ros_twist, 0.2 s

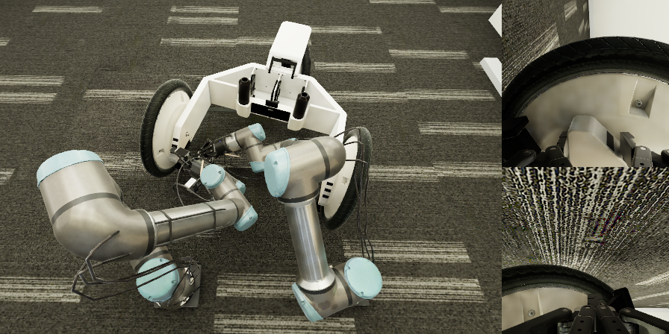R 518 267 100, -12 90 -42, -99 -14 0, 1. L 459 321 211, 59 80 -12, 7 9 99, 59. Camera -104 37 1076, 50 -1 -86, -1 -100 1

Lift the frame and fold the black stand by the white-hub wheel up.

right_twist: {linear: {x: 0.000, y: -0.003, z: 0.001}, angular: {x: 0.00, y: 0.00, z: 0.00}}
right_gripper: {position: 0.000}
left_twist: {linear: {x: 0.005, y: 0.006, z: -0.038}, angular: {x: 0.02, y: 0.00, z: -0.02}}
left_gripper: {position: 0.020}
